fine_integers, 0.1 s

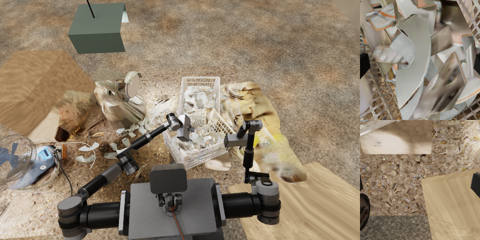R 387 -411 372, -3 1 -100, 0 -100 -1, 82. L 501 -144 393, 6 -45 -89, -98 16 -14, 81. Camera -108 -27 1576, 52 -3 -85, -7 -100 0
38659,-41060,37197,-31325,-78,546,8200,50130,-14374,39319,18068,-21899,5712,8138

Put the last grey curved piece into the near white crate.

38652,-41057,37189,-31323,-80,564,8200,50096,-13467,43537,18061,-21879,5787,8200
